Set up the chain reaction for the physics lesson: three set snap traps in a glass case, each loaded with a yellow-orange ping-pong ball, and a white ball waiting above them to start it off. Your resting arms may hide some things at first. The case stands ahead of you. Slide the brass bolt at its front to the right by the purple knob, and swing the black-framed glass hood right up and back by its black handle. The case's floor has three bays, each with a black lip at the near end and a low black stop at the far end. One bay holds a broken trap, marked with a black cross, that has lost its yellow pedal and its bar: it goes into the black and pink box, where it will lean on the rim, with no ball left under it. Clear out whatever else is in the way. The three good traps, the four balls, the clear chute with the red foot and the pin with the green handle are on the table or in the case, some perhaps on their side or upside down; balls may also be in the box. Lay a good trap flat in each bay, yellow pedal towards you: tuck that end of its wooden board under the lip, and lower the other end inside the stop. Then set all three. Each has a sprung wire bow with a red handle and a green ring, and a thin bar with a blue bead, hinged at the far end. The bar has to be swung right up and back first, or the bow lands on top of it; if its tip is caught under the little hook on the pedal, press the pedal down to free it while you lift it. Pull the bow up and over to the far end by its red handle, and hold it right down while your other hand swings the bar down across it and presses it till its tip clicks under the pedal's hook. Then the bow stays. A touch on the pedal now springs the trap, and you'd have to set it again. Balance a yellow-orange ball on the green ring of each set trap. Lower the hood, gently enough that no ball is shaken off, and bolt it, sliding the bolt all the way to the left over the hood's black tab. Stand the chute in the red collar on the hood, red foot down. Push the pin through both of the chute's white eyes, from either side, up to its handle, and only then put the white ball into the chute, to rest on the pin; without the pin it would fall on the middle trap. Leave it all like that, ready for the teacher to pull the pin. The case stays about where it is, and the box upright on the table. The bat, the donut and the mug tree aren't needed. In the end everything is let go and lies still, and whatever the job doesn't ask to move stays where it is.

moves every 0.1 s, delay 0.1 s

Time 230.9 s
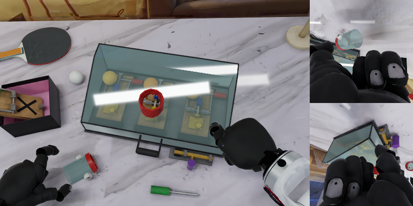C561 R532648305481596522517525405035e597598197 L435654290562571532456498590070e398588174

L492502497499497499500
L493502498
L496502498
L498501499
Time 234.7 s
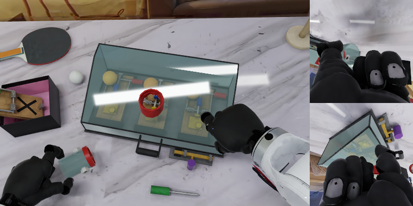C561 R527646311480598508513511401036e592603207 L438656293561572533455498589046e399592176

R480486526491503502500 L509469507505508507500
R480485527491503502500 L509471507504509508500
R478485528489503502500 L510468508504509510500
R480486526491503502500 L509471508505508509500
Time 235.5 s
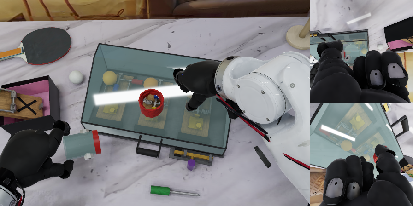C561 R511637329474594478505479402036e572606238 L446633298549582530480478595046e389586183

R479488527487504502500 L511483510505510510500
R480487525491503501500 L511486508504508508500
R481486525491502501500 L511487509505508508500
R479487526487503502500 L512489510505509510500
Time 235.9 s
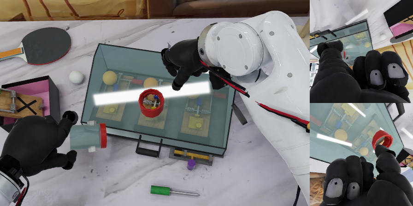C561 R504633339471589465501463407036e562600252 L450628302542586530494470595046e385585189

R481487524490503502500 L511490509504508508500
R481486524490503501500 L512491509504508508500
R479488526487503501500 L512492510505510510500
R481486523490503502500 L511493510505508508500
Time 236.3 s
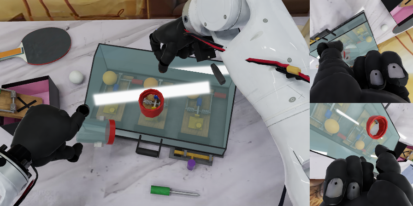C561 R497630348467581451499448415036e552589265 L455624305535589531510464593046e383585197

R491490513496502501500 L511495511505509509500
R498497504 L514496512506511512500
L515494515507512513500
L516495515507512513500
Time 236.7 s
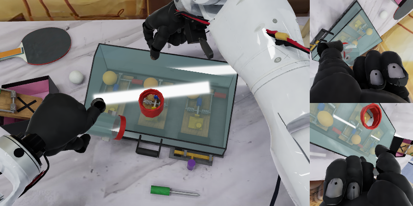C561 R494627352465577447498443418036e546579272 L460622309526591534529459587046e382586205

L515495516507512513500
L516495516506512513500
L516494516507512513500
L516493516507512513500
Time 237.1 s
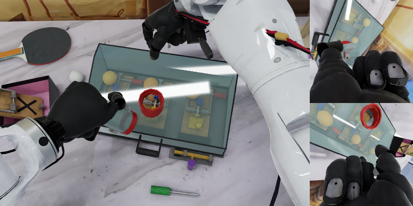C561 R493627352465577447498443418036e546579272 L466620314514591539552459575046e384589215

L516495515507512513500
L516494516507511512500
L517495515507512512500
L517494516507512513500
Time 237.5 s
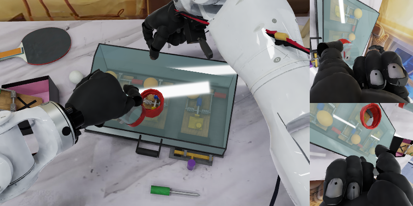C561 R493627352465577447498443418036e546579272 L473619320505588547572464560046e387591225

L516495515507512513500
L517495515507512512500
L516497514506512513500
L515497514507512513500
